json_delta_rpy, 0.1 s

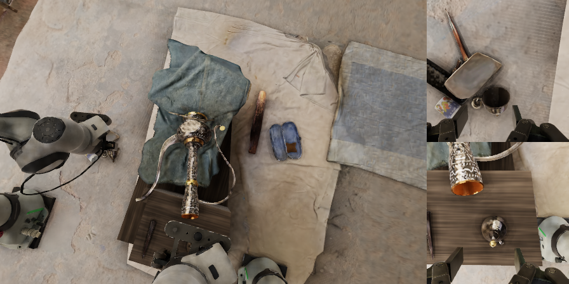R 101 -202 414, -4 -2 -100, 0 -100 2, 69. L 305 228 92, 2 2 -100, 18 -98 -2, 62. Camera 277 -207 1045, 16 5 -99, 27 -96 0

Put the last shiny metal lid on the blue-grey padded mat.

{"right": {"position": {"x": 0.6, "y": -0.1, "z": -8.5}, "rotation": {"roll": 0.2, "pitch": -0.1, "yaw": -0.2}, "grip": 0.80}, "left": {"position": {"x": 0.2, "y": 0.2, "z": -7.2}, "grip": 0.70}}
